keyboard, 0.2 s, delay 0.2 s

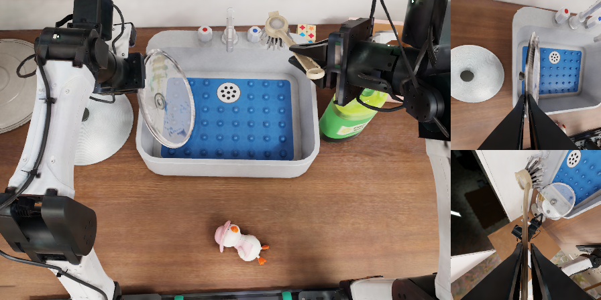R 106 451 322, -75 45 49, 7 79 -61, 14. L -180 666 404, 18 92 34, 98 -19 0, 6. Camera 894, 1 93 36, 100 -1 0

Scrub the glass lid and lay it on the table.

R> x14 L> f2 w1 x6
